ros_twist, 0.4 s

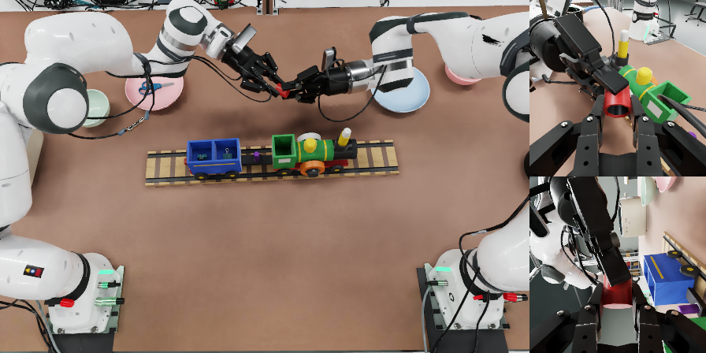R 486 -40 199, -22 98 0, -10 -2 -100, 32. L 495 -19 199, -52 -78 -34, -84 53 8, 32. Camera -94 16 1035, 36 1 -93, -1 -100 -1

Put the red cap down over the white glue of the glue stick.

right_twist: {linear: {x: -0.002, y: -0.002, z: -0.001}, angular: {x: 0.00, y: 0.01, z: 0.01}}
right_gripper: {position: 0.000}
left_twist: {linear: {x: 0.000, y: 0.000, z: 0.000}, angular: {x: 0.01, y: 0.01, z: 0.00}}
left_gripper: {position: 0.054}
